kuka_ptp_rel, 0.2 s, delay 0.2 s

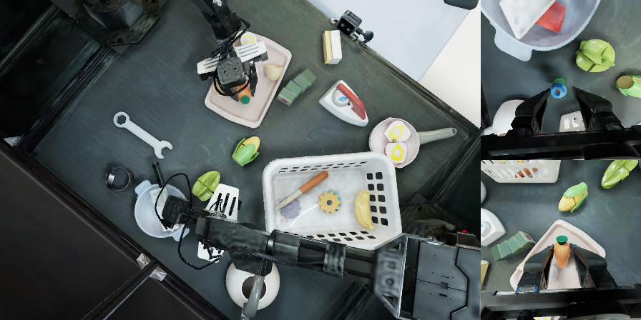R joints 14 3 46 -78 26 125, -14 -83 43, 28 59 -75, 79 -59 -17, 29. L joints 31 31 -8 0 67 7, 239 66 33, 0 1 -100, -92 -39 0, 45. Camera 159 42 757, -7 -5 -100, -62 78 0

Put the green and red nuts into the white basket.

R: PTP_REL {A1 -2.36, A2 1.74, A3 -4.41, A4 15.98, A5 3.07, A6 -15.90}
R: GRIP(0.0)
L: PTP_REL {A1 -0.01, A2 0.63, A3 0.54, A4 0.02, A5 -1.18, A6 -0.03}
L: GRIP(45.9)
